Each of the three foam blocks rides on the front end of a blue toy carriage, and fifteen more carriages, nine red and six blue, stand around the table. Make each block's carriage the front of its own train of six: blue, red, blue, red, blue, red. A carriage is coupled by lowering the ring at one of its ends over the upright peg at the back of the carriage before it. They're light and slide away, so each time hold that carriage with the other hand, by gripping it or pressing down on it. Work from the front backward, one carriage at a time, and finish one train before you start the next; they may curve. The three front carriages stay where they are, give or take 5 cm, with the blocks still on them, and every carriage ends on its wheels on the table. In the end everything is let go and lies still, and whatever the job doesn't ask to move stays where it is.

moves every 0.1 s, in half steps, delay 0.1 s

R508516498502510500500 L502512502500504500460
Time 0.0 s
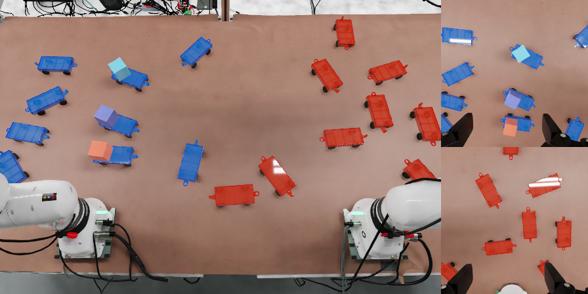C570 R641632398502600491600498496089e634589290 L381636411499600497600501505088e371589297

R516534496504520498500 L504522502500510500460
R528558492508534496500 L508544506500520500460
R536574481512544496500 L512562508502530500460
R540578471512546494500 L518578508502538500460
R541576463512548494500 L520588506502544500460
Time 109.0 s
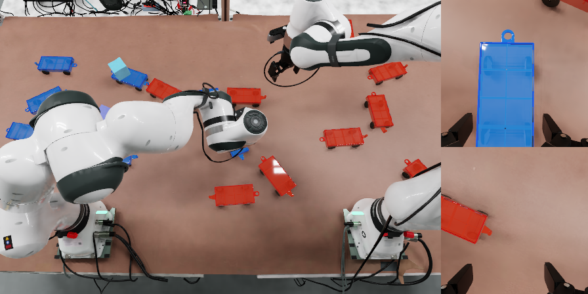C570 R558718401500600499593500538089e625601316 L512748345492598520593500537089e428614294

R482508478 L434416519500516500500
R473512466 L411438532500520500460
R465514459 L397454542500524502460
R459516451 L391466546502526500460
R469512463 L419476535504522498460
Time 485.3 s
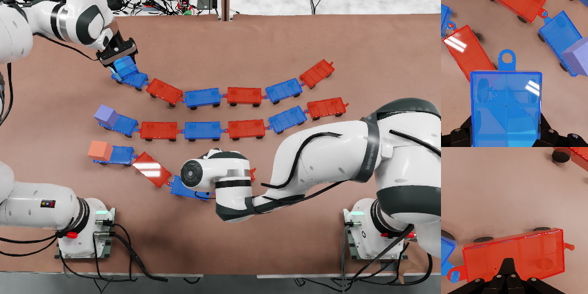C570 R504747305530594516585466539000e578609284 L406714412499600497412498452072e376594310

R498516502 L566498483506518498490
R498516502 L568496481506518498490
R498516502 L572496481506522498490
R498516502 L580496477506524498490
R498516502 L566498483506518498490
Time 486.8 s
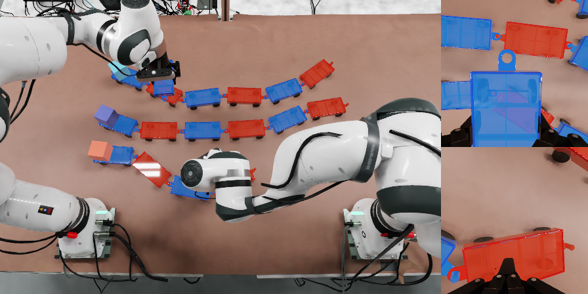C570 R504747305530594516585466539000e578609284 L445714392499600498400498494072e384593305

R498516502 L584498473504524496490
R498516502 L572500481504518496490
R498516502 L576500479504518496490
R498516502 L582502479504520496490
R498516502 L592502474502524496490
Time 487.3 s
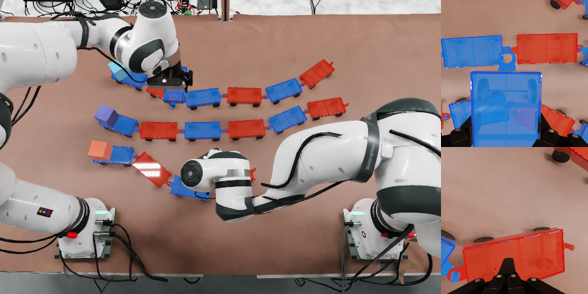C570 R504747305530594516585466539000e578609284 L456713384498600499400498508072e386593304

R498516502 L580502485502518496490
R498516502 L584504485500520496490
R498516502 L588508482500522496490
R498516502 L598510476498524496490
R498516502 L584510483498518496490
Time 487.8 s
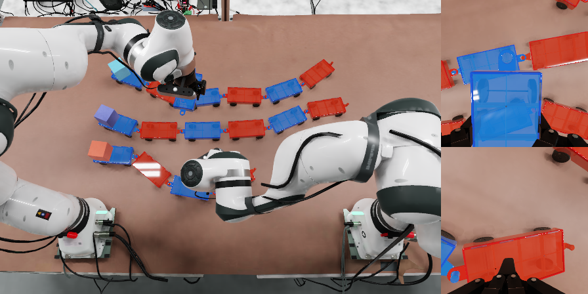C570 R504747305530594516585466539000e578609284 L469712376498600501403498525072e389593303

R498516502 L588510478498518496490
R498516502 L588508476496520496490
R498516502 L595506468496524496490
R498516502 L582506477496518498490
R498516502 L584508475496518498490e529528542
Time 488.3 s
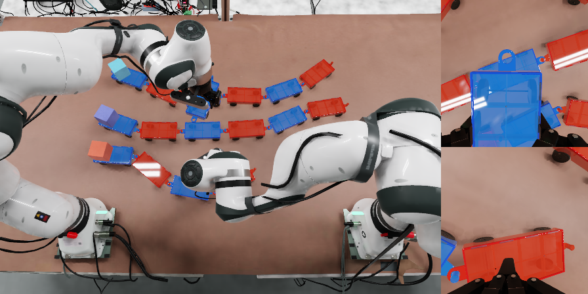C570 R504747305530594516585466539000e578609284 L481713369499600501407499537072e392595305

R498516502 L588508473496520498490e531530543
R498516502 L597508466496522498490
R498516502 L582508477496516498490
R498516502 L584508475494516498490
R498516502 L588510471494518498490
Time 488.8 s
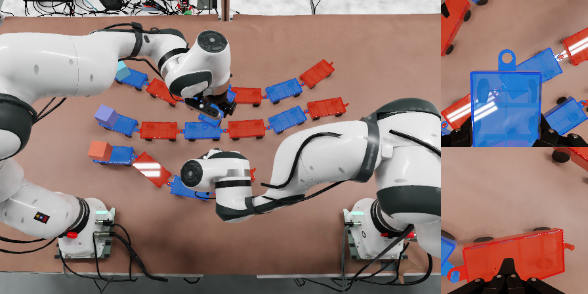C570 R504747305530594516585466539000e578609284 L494712360499600502414498552072e397598308

R498516502 L597510462496522498490
R498516502 L583510469496518498490
R498516502 L585510465494518498490
R498516502 L587510465494520498490
R498516502 L595510460494524498490
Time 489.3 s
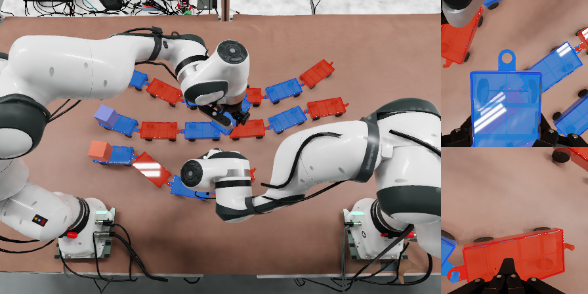C570 R504747305530594516585466539000e578609284 L506712352499600502422498563072e402601310

R498516502 L583510469496518498490
R498516502 L587514465494518498490
R498516502 L589518460494520500490e553556537
R498516502 L597518456494524500490e561562537
R498516502 L583520465494518498490
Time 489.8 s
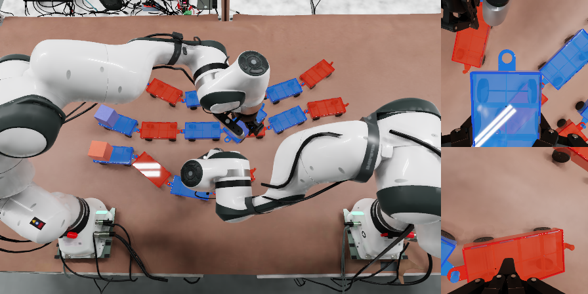C570 R504747305530594516585466539000e578609284 L516712345499600503432497573072e407605312

R498516502 L587528463494518498490
R498516502 L587536463494518498490
R498516502 L593540454494522500490
R498516502 L579536463494516500490
R498516502 L577550465494516500490e562576525
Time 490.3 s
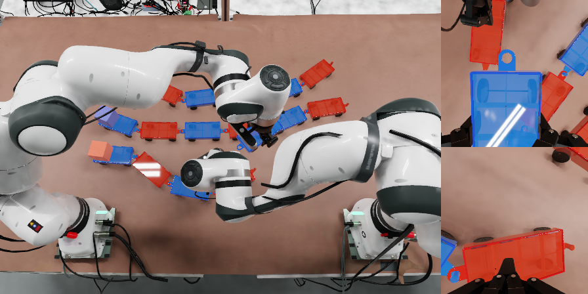C570 R504747305530594516585466539000e578609284 L530715335500600502444498583072e416613315

R498516502 L575562467494516500490e562584525
R498516502 L579574463494516500490
R498516502 L568566471492512500490
R498516502 L560578475492508500490
R498516502 L552588479494508500490
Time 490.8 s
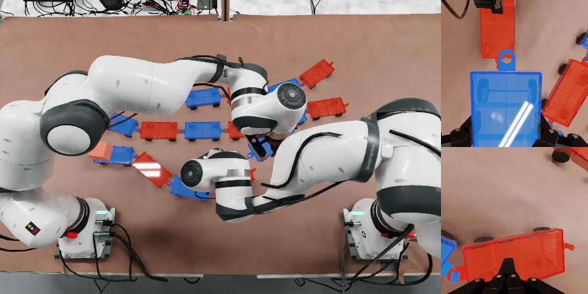C570 R504747305530594516585466539000e578609284 L538723329500600502452498588072e423621316

R498516502 L546596483496506500490
R498516502 L542586487496504500490e542578515
R498516502 L540582491e536574515
R498516502 L536574495
R498516502 L532568495494496496490
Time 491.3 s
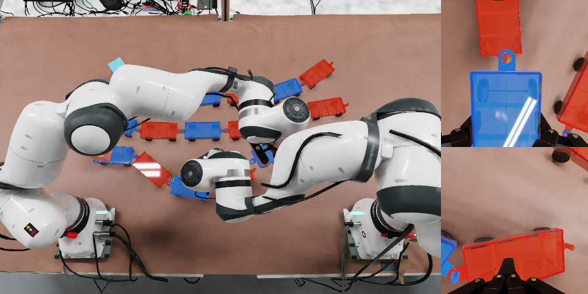C570 R504747305530594516585466539000e578609284 L541735327498600502458497591072e428630318

R498516502 L528560494496496496490
R498516502 L528554492496496496490
R498516502 L526542492496496496490
R498516502 L526540494496494496490
R498516502 L526540494498494496490e514542510
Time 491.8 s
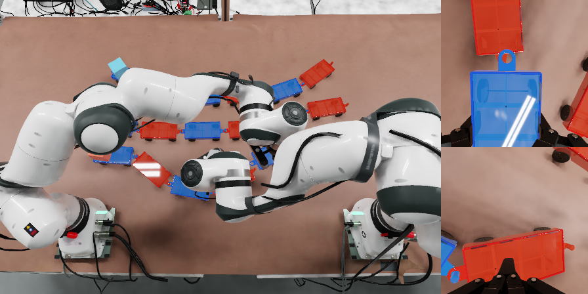C570 R504747305530594516585466539000e578609284 L542741327498600501458498591072e430634320

R498516502 L526542494498494496490e514544510
R498516502 L526544490496494496490
R498516502 L522546490494492496490
R498516502 L520540494494492496490
R498516502 L520532494494492496490
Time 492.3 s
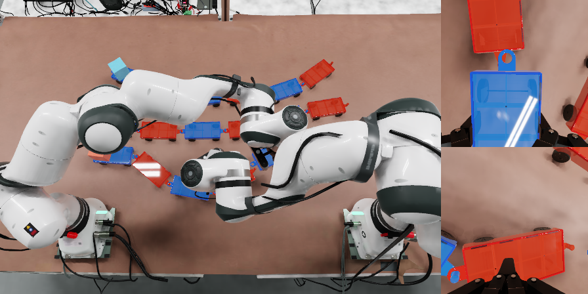C570 R504747305530594516585466539000e578609284 L543745327498600503459497591072e430637321

R498516502 L520526494494492496490
R498516502 L520524492494492496490
R498516502 L520524492494492496490
R498516502 L518526492494492496490
R498516502 L518526492494492496490
R498516502 L518526492494492496490
R498516502 L518526490494492496490
R498516502 L518526490494494496490
R498516502 L516524492496494496490
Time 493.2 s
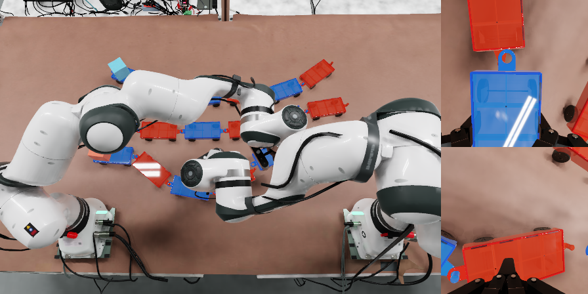C570 R503747305530594516585466539000e578609284 L543746327498600502458498591072e431638321

R498516502 L516520494496494496490
R498516502 L514516494496494498490
R498516502 L514514496496496498490
R498516502 L512514494
R498516502 L512516494
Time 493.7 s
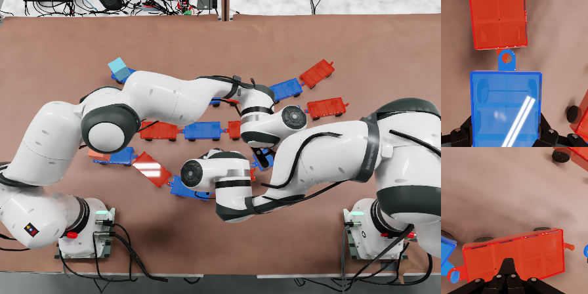C570 R503747305530594516585466539000e578609284 L544746327499600501458498591072e431639321

R498516502 L510516494
R498516502 L510516494
R498516502 L510516494
R498516502 L510516494
R498516502 L510516494
R498516502 L510516494
R498516502 L508512496
R498516502 L506506498
R498516502 L506500498
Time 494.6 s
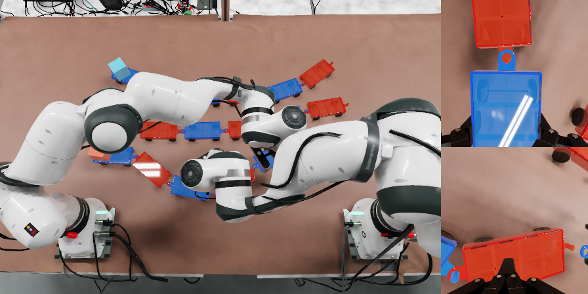C570 R503747305530594516585466539000e578609284 L545748327499600499457500590072e432640322

R498516502 L504498500
R498516502 L504496500
R498516502
R498516502
R498516502
R498516502
R498516502 L502508498
R498516502 L504516496
R498516502 L504522496
R498516502 L506524496
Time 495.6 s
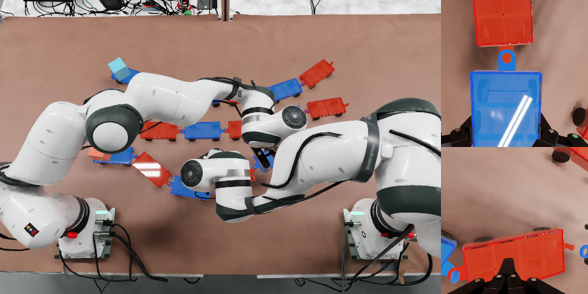C570 R503747305530594516585466539000e578609284 L545749326499600499457500590072e432642322

R498516502 L506522500
R498516502 L506520502
R498516502 L504516504
R498516502 L504512504
R498516502 L504510506
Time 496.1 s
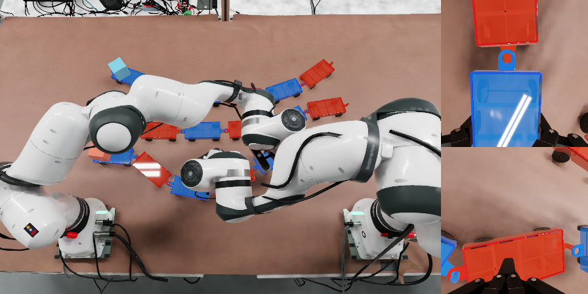C570 R503747305530594516585466539000e578609284 L545752325499600498457501590072e432643322

R498516502 L504510506e500512504
R498516502 L504510506e500512506
R498516502 L504508502
R498516502 L500508500
R498516502 L498506502
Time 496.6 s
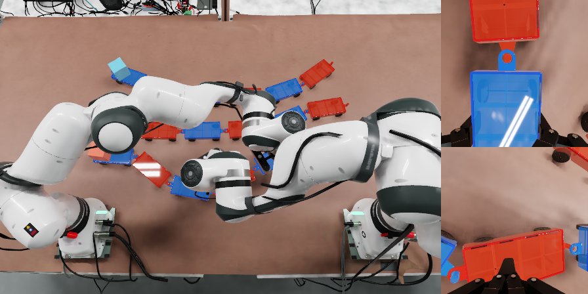C570 R503747305530594516585466539000e578609284 L546754326500600500457500590072e433645322

R498516502 L496504502
R498516502 L496502500
R498516502 L496502500
R498516502 L496504500
R498516502 L496504500
R498516502 L496504500
R498516502 L496506500
R498516502 L498506500
